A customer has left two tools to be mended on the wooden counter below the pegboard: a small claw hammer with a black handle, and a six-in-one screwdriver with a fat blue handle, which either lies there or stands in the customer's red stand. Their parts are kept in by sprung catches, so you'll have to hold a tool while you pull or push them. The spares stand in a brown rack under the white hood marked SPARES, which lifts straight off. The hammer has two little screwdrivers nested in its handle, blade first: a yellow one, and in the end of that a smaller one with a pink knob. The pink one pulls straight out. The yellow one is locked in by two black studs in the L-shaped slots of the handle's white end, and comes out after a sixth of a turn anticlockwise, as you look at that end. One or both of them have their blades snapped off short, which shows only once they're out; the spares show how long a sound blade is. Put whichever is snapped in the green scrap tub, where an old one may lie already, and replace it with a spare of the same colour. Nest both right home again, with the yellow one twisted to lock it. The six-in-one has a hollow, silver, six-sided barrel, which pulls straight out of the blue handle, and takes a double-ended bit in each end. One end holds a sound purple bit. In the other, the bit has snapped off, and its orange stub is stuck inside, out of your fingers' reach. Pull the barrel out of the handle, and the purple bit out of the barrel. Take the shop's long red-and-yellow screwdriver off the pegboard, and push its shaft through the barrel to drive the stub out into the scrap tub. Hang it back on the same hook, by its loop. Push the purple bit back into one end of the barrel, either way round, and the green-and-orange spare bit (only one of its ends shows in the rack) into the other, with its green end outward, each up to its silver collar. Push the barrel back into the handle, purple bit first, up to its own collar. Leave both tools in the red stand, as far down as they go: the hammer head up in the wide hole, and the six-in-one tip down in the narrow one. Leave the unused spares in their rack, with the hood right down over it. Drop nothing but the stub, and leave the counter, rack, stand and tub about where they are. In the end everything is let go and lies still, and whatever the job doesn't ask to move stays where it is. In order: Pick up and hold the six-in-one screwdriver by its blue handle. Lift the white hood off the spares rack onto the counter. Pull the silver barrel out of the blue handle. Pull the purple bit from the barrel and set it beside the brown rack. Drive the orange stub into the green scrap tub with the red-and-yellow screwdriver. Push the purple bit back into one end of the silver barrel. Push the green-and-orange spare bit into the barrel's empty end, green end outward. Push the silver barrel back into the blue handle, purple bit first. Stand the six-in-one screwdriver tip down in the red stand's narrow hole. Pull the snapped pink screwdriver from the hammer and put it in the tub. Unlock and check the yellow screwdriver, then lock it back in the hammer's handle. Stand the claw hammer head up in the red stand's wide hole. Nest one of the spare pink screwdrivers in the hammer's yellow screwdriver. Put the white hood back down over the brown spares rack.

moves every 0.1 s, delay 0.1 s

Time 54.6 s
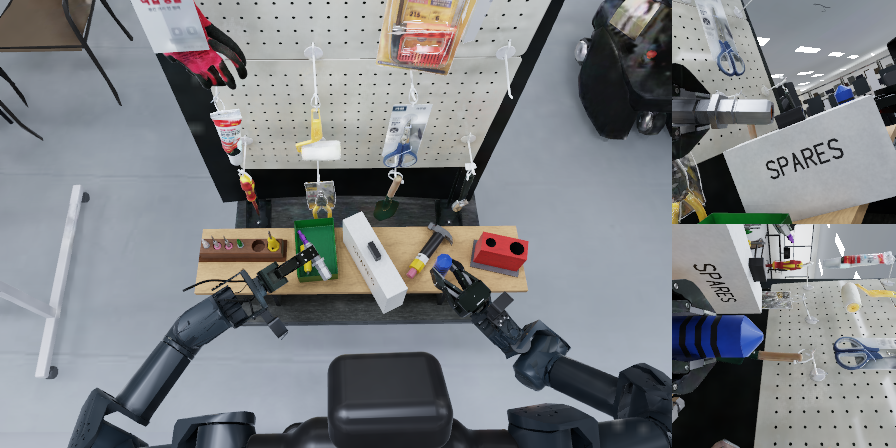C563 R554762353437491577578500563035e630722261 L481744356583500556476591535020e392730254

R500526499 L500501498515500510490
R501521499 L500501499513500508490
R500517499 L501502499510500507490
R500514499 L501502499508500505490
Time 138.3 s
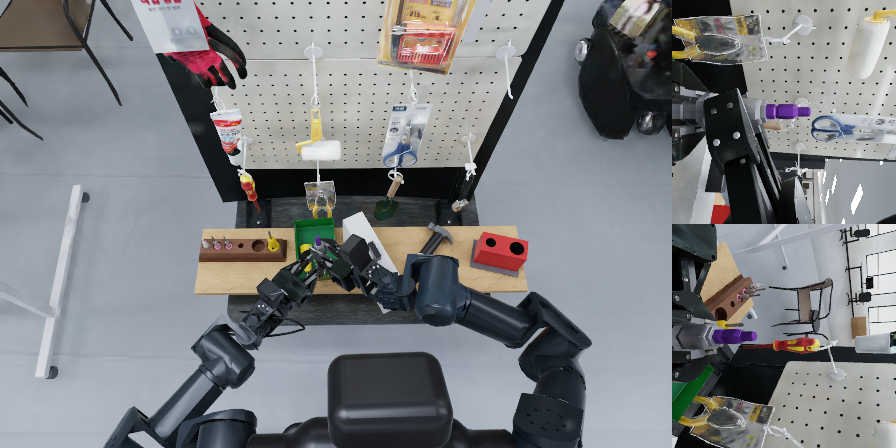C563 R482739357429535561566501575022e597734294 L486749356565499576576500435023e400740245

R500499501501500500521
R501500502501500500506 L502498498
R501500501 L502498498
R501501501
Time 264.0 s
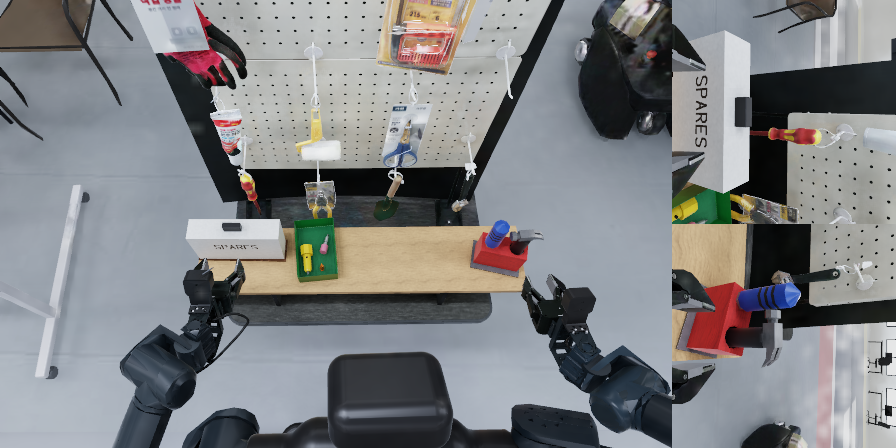C563 R606749338497542591600499504046e640669235 L430743350503541591600500497068e398734226

hold
hold
hold
hold
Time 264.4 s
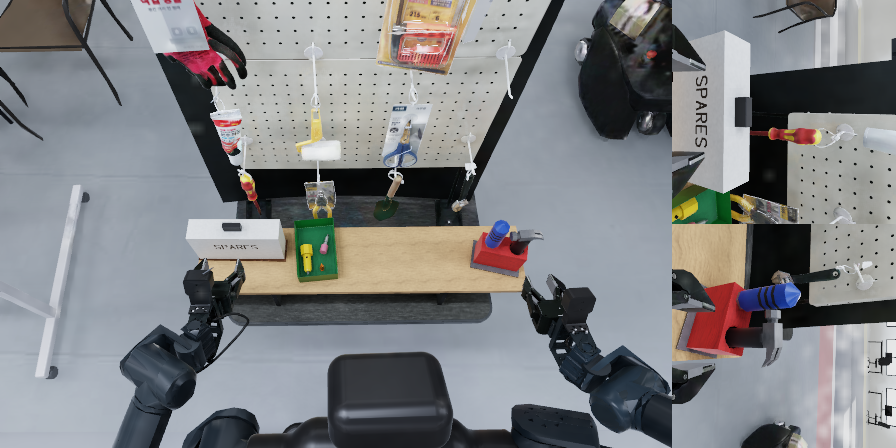C563 R606749338497542591600499504046e640669235 L430743350503541591600500497068e398734226

hold
hold
hold
hold
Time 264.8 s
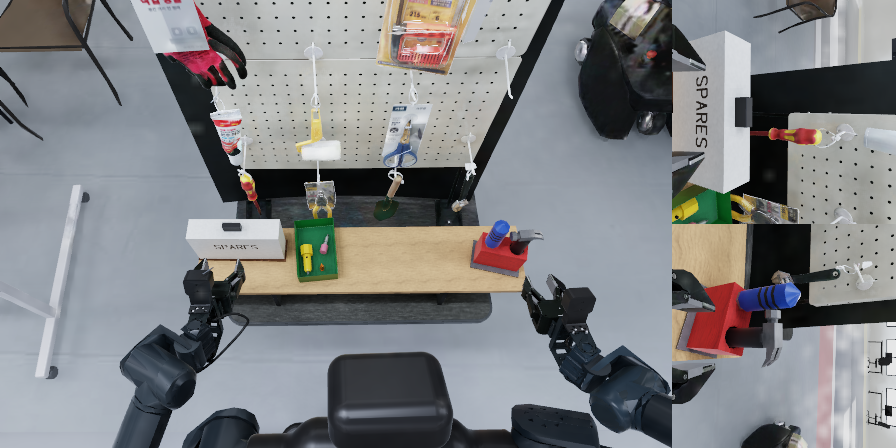C563 R606749338497542591600499504046e640669235 L430743350503541591600500497068e398734226

hold
hold
hold
hold
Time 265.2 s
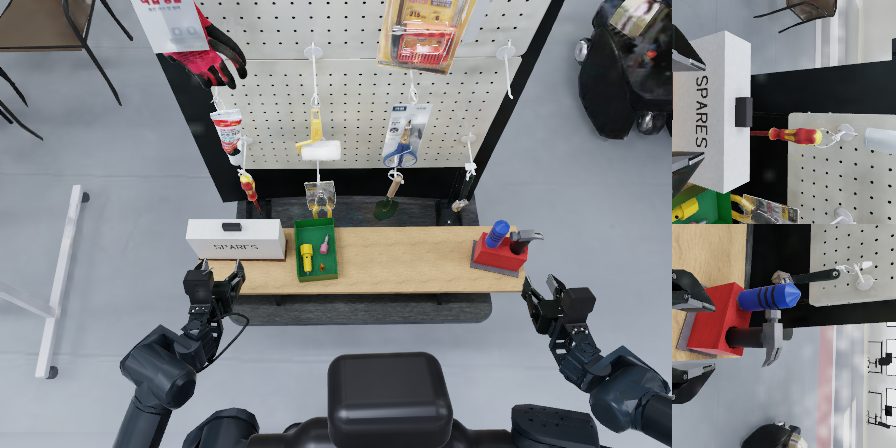C563 R606749338497542591600499504046e640669235 L430743350503541591600500497068e398734226

done
